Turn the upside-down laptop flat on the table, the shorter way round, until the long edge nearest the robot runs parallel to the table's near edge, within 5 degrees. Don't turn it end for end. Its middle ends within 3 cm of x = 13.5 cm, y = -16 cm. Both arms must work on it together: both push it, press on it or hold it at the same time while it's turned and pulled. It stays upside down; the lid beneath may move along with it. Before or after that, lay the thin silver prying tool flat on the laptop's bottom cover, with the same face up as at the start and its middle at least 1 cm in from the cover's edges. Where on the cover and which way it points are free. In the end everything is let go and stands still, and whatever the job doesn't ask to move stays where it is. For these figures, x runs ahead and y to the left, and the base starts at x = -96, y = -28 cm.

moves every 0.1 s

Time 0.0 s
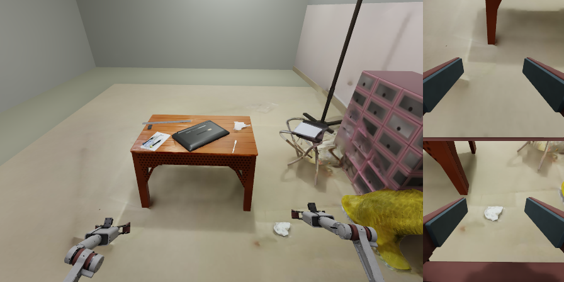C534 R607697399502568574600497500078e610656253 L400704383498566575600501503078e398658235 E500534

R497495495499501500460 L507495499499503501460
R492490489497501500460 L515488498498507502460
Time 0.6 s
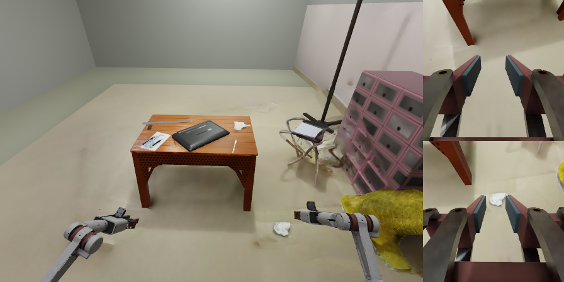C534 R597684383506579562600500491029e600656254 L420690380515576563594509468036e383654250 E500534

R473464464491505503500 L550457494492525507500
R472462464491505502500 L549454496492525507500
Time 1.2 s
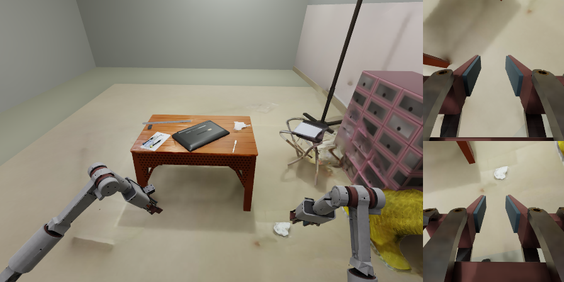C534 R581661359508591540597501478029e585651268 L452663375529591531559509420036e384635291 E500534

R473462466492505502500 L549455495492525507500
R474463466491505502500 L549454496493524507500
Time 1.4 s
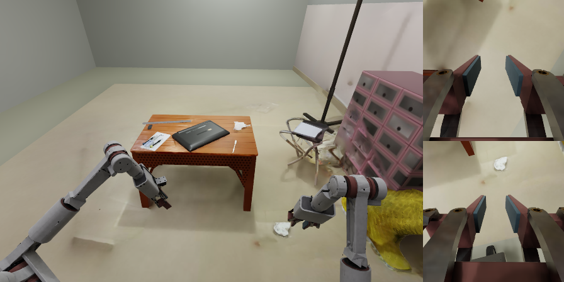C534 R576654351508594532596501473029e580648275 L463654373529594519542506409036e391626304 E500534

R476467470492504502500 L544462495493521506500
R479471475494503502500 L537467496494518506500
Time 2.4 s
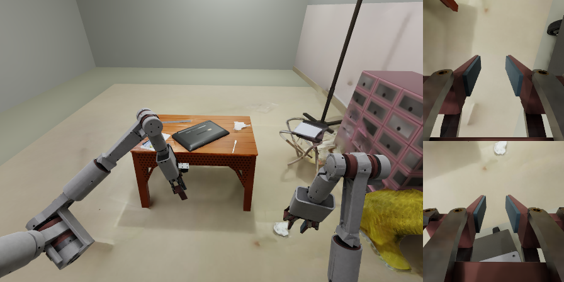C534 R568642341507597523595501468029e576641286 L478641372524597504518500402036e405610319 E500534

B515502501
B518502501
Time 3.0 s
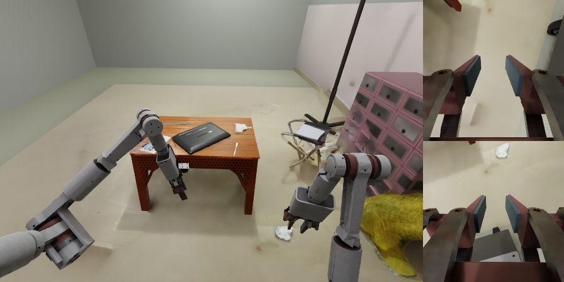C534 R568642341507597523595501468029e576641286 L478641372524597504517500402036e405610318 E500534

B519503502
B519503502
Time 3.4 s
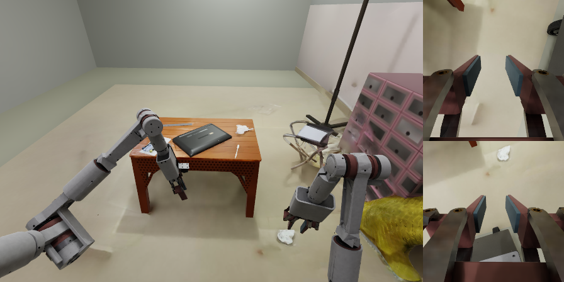C534 R568642341507597523595501468029e576641286 L478641372524597504517500402036e405610318 E500534

B519503503
B519503502
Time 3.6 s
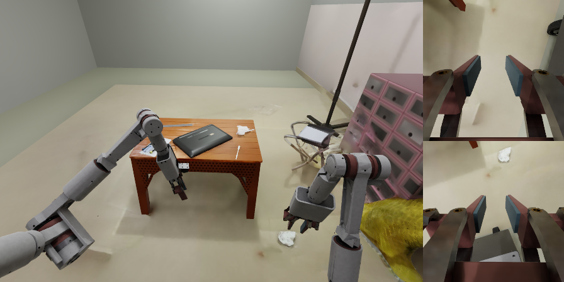C534 R568642341507597523595501468029e576641286 L478641372524597504517500402036e405610318 E500534

B518503502
B518503502
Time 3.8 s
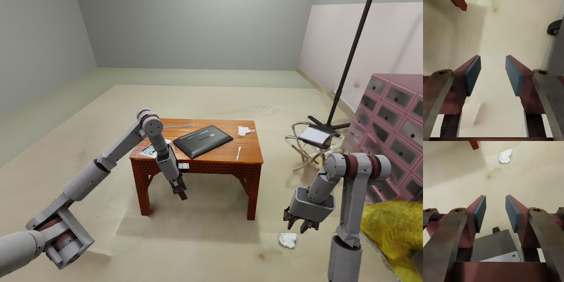C534 R568642341507597523595501468029e576641286 L478641372524597504517500402036e405610318 E500534

B518503502
B519503503
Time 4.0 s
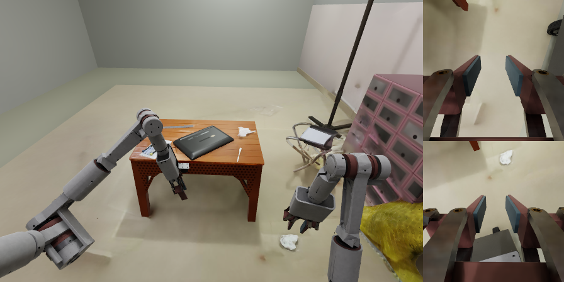C534 R568642341507597523595501468029e576641286 L478641372524597504517500402036e405610318 E500534

B519503502
B519503502
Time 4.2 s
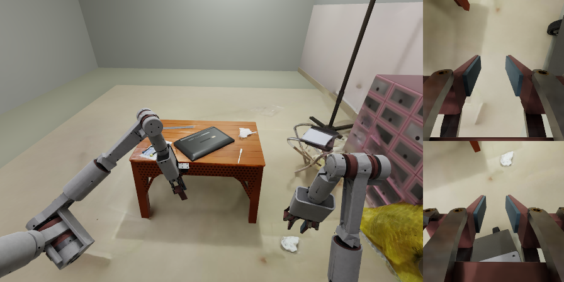C534 R568642341507597523595501468029e576641286 L478641372524597504517500402036e405610318 E500534

B519503502
B519503502
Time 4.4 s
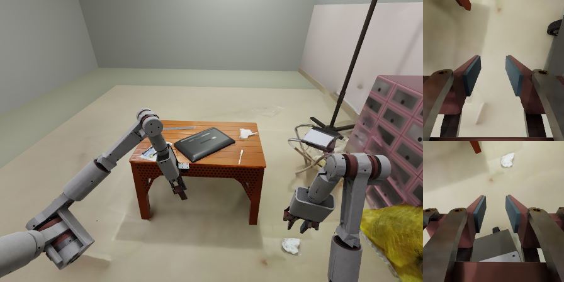C534 R568642341507597523595501468029e576641286 L478641372524597504517500402036e405610318 E500534

B519503502
B519503502
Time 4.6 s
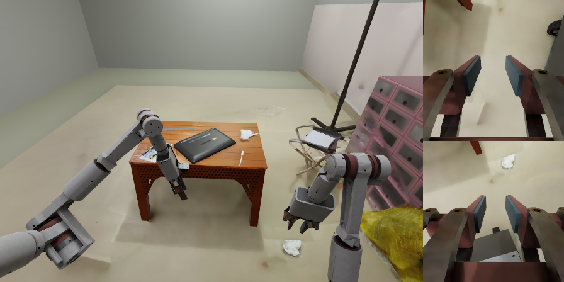C534 R568642341507597523595501468029e576641286 L478641372524597504517500402036e405610318 E500534

B519503503
B519503503
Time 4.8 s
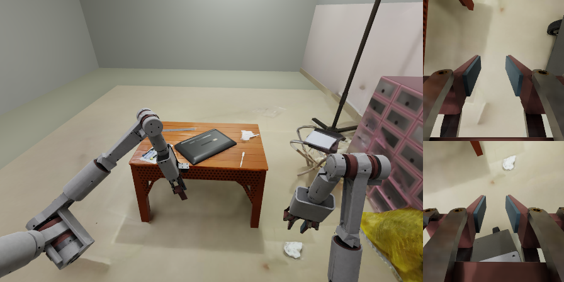C534 R568642341507597523595501468029e576641286 L478641372524597504517500402036e405610318 E500534

B519503503
B519503502
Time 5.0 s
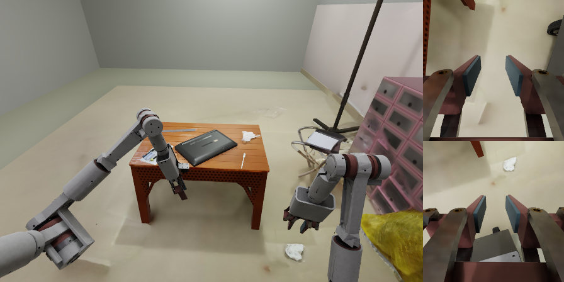C534 R568642341507597523595501468029e576641286 L478641372524597504517500402036e405610318 E500534

B519503502
B519503502
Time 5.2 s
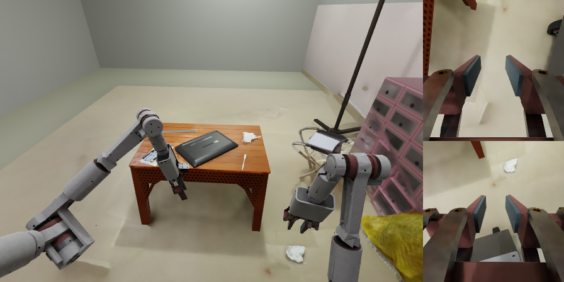C534 R568642341507597523595501468029e576641286 L478641372524597504517500402036e405610318 E500534

B519503502
B519503502
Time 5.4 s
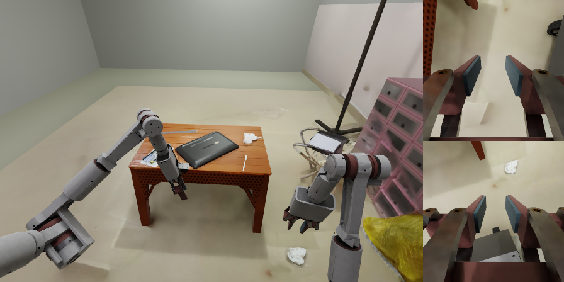C534 R568642341507597523595501468029e576641286 L478641372524597504517500402036e405610318 E500534

B519503502
B519503502
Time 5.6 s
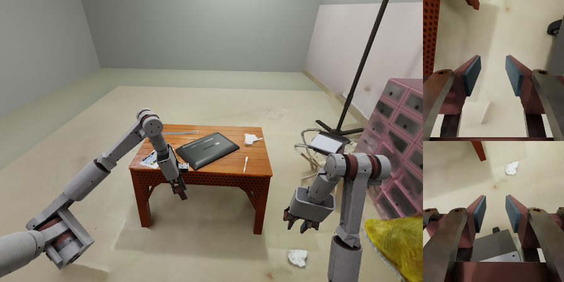C534 R568642341507597523595501468029e576641286 L478641372524597504517500402036e405610318 E500534

B519503502
B519503502
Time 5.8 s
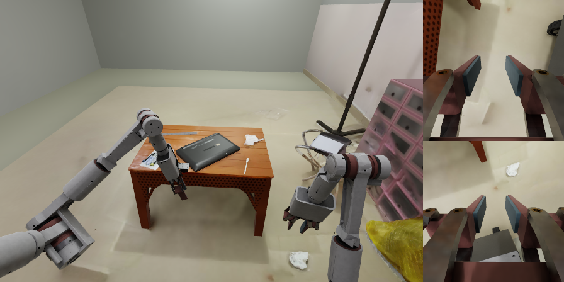C534 R568642341507597523595501468029e576641286 L478641372524597504517500402036e405610318 E500534

B519503502
B519503502
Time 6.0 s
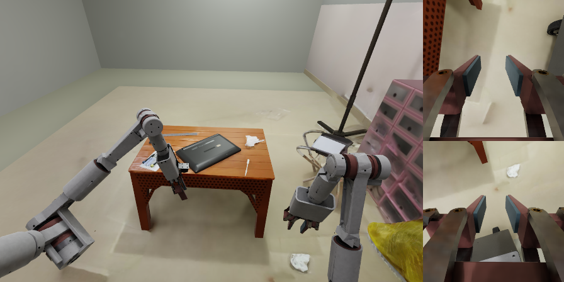C534 R568642341507597523595501468029e576641286 L478641372524597504517500402036e405610318 E500534

B519503502
B519503503
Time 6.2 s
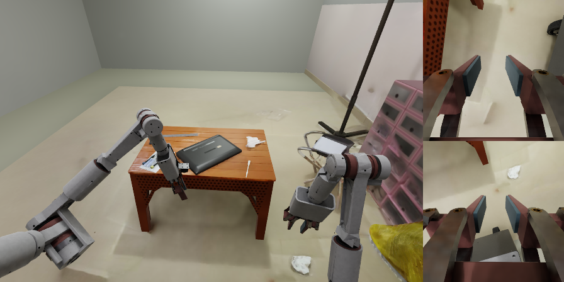C534 R568642341507597523595501468029e576641286 L478641372524597504517500402036e405610318 E500534

B519503503
B519503502
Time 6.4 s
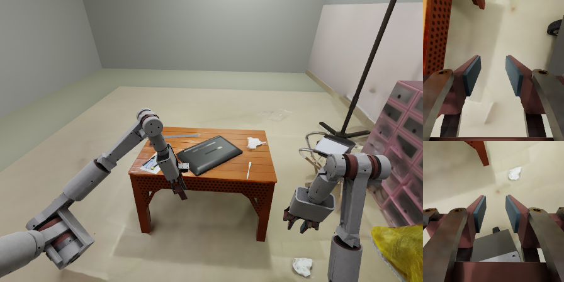C534 R568642341507597523595501468029e576641286 L478641372524597504517500402036e405610318 E500534

B519503502
B519503502
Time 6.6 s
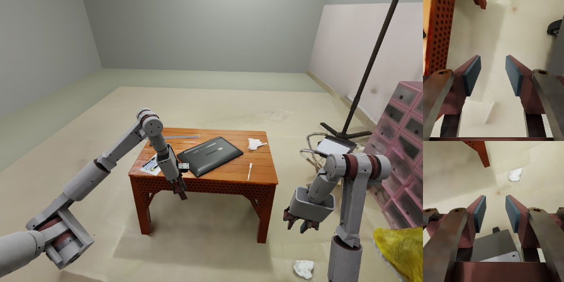C534 R568642341507597523595501468029e576641286 L478641372524597504517500402036e405610318 E500534

B519503502
B519503502
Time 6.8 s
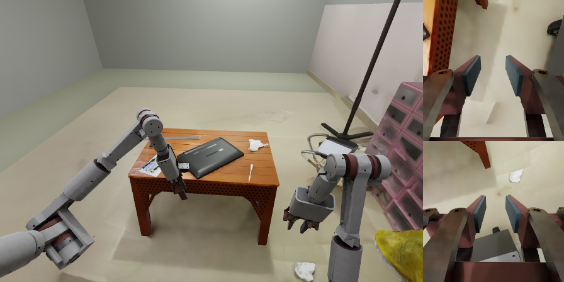C534 R568642341507597523595501468029e576641286 L478641372524597504517500402036e405610318 E500534

B519503502
B519503502
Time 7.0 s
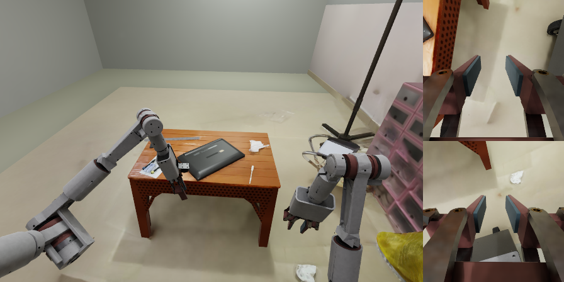C534 R568642341507597523595501468029e576641286 L478641372524597504517500402036e405610318 E500534

B519503502
B519503502
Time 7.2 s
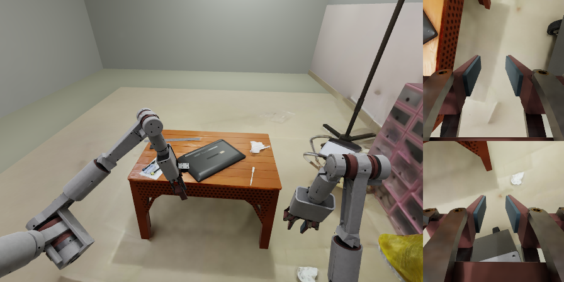C534 R568642341507597523595501468029e576641286 L478641372524597504517500402036e405610318 E500534

B518503502
B518503503
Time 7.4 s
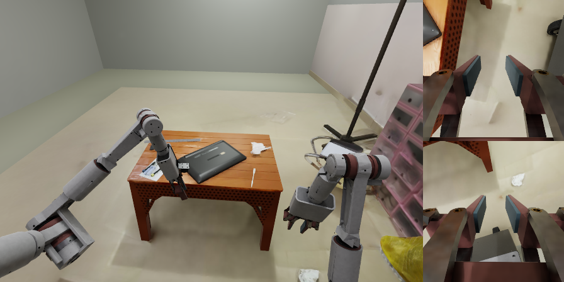C534 R568642341507597523595501468029e576641286 L478641372524597504517500402036e405610318 E500534

B518503503
B519503502
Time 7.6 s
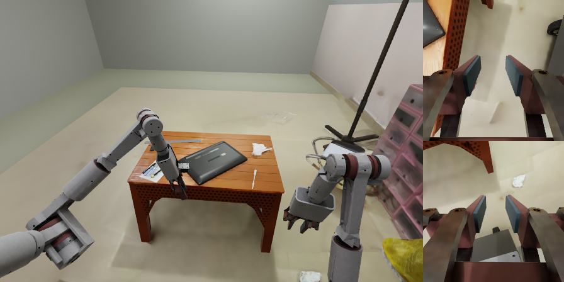C534 R568642341507597523595501468029e576641286 L478641372524597504517500402036e405610318 E500534

B519503502
B519503502
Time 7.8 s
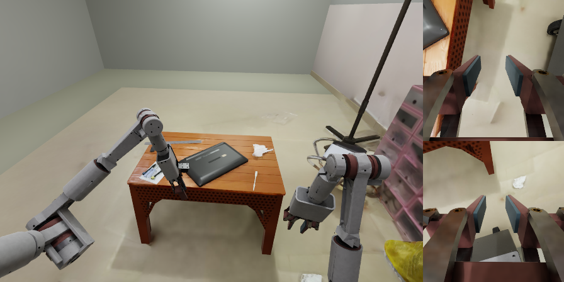C534 R568642341507597523595501468029e576641286 L478641372524597504517500402036e405610318 E500534

B519503502
B519503502
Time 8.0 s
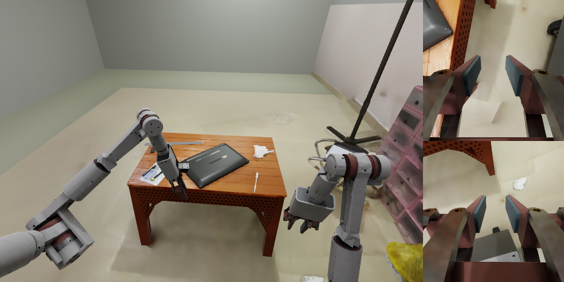C534 R568642341507597523595501468029e576641286 L478641372524597504517500402036e405610318 E500534

B519503502
B519503502
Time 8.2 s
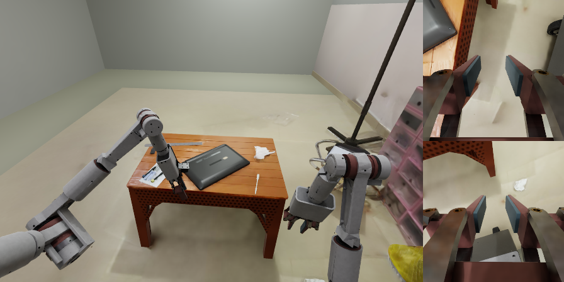C534 R568642341507597523595501468029e576641286 L478641372524597504517500402036e405610318 E500534

B519503503
B519503502
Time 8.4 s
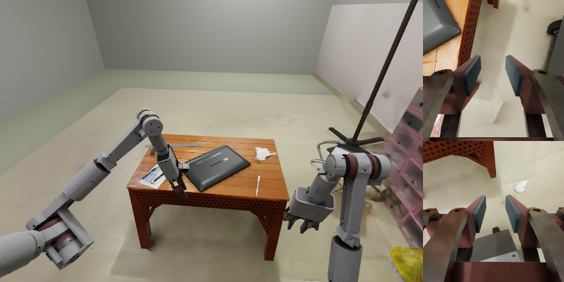C534 R568642341507597523595501468029e576641286 L478641372524597504517500402036e405610318 E500534

B519503502
B519504503
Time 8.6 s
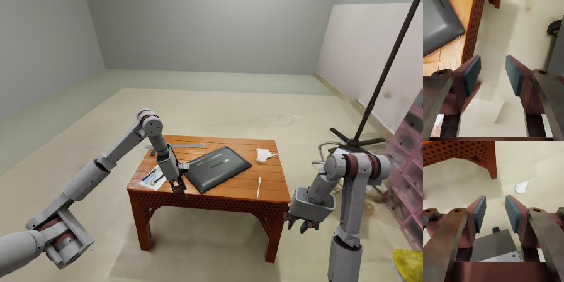C534 R568642341507597523595501468029e576641286 L478641372524597504517500402036e405610318 E500534

B519504502
B519503502
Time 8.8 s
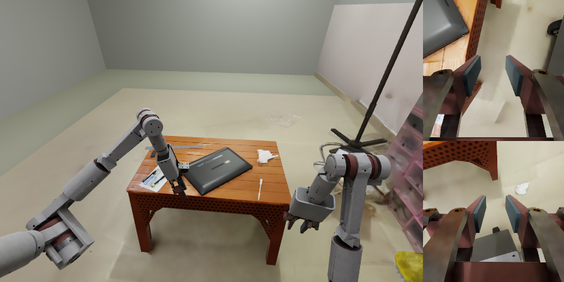C534 R568642341507597523595501468029e576641286 L478641372524597504517500402036e405610318 E500534

B519503502
B519503502
